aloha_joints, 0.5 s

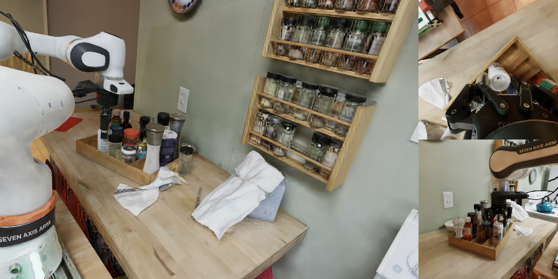R joints -49 -79 86 -132 80 93 27, 321 359 110, -5 1 -100, 48 88 -2, 66. Camera -74 -515 520, 69 62 -37, 71 -68 18
[-0.857, -1.383, 1.502, -2.310, 1.390, 1.623, 0.464, 0.75]

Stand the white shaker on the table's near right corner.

[-0.843, -1.385, 1.504, -2.329, 1.408, 1.641, 0.427, 0.15]
